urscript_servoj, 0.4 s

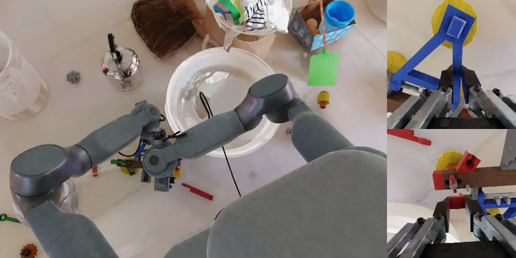R joints -7 82 -71 88 -41 -30 -79, 341 57 150, 18 -9 -98, 50 86 1, 21. L joints -9 -70 89 -74 -147 25 -46, 442 72 109, 0 -1 -100, -11 -99 0, 11. Camera 110 68 1198, 28 -14 -95, -44 -90 0
servoj([-0.1283, 1.4284, -1.2473, 1.5352, -0.7155, -0.5236, -1.3758]) # right
rq_move(201) # right
servoj([-0.1502, -1.2141, 1.5507, -1.2878, -2.5571, 0.4437, -0.7978]) # left
rq_move(227) # left

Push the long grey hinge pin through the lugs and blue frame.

servoj([-0.1281, 1.4282, -1.2507, 1.5336, -0.7174, -0.5268, -1.3727]) # right
rq_move(255) # right
servoj([-0.1440, -1.2375, 1.5451, -1.2389, -2.5969, 0.4820, -0.8131]) # left
rq_move(255) # left
